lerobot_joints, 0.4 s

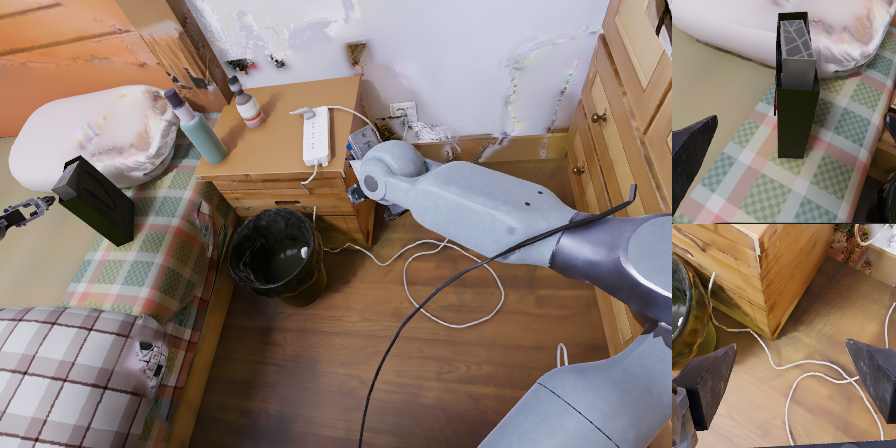R joints 44 33 -78 99 122 -41 33, 631 -228 513, 59 14 -79, 27 -96 3, 72. L joints -84 -20 102 -96 -128 36 -40, 645 463 727, 83 17 -53, 20 -98 0, 101. Camera 75 -248 1186, 58 14 -81, -13 -96 -26
{"right_j1.pos": 43.9, "right_j2.pos": 33.2, "right_j3.pos": -77.6, "right_j4.pos": 99.1, "right_j5.pos": 122.5, "right_j6.pos": -41.1, "right_j7.pos": 33.1, "right_grip.pos": 71, "left_j1.pos": -83.9, "left_j2.pos": -20.1, "left_j3.pos": 102.2, "left_j4.pos": -95.5, "left_j5.pos": -128.1, "left_j6.pos": 35.9, "left_j7.pos": -40.4, "left_grip.pos": 100}

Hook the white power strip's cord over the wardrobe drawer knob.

{"right_j1.pos": 57.9, "right_j2.pos": 30.3, "right_j3.pos": -97.3, "right_j4.pos": 101.2, "right_j5.pos": 112.2, "right_j6.pos": -41.6, "right_j7.pos": 15.3, "right_grip.pos": 30, "left_j1.pos": -83.9, "left_j2.pos": -20.1, "left_j3.pos": 102.2, "left_j4.pos": -95.5, "left_j5.pos": -128.1, "left_j6.pos": 35.9, "left_j7.pos": -40.4, "left_grip.pos": 100}
